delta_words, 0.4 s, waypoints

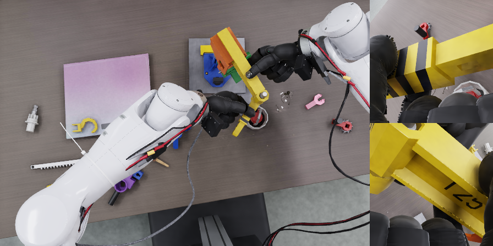R 148 901 178, -96 -2 -28, 2 -100 0, 33, tips 7 -120 197, 11 -167 193, -3 -123 118, 10 -123 107, 23 -120 99. L 159 942 100, 100 -3 -6, 3 100 0, 23, tips -20 123 196, -19 156 194, -27 122 116, -12 121 111, 6 120 104. Camera 1167, 0 100 8, 100 0 0

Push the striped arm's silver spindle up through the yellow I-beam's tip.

R tipaway 0 close 33t500500500i500500500l500500500 L up 3 tipaway 0 close 23t499500500i500500500m500500500
